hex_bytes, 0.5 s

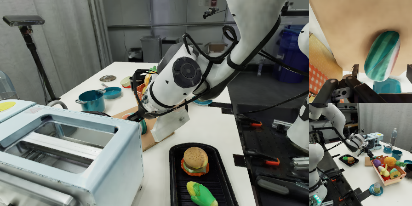R -77 372 538, -41 72 55, -74 8 -66, 76. Camera 431, -2 49 87, 100 4 0

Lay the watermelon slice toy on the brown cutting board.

5F978E50B7B58807CA230
